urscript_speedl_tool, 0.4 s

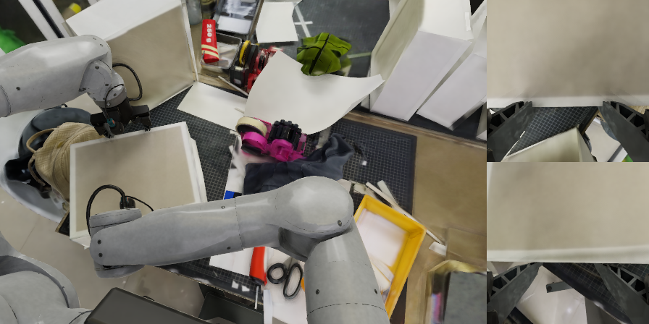R -253 705 166, -21 93 29, 96 15 22, 82. L -311 702 433, 2 100 -8, -97 0 -23, 83. Camera 787, 0 90 44, 100 0 0

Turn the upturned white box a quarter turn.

speedl(in_tool([0.004, -0.036, 0.006, -0.08, 0.04, 0.24]), a=5) # right
rq_move(1) # right
speedl(in_tool([0.006, -0.036, -0.001, -0.03, 0.00, 0.25]), a=5) # left
rq_move(0) # left
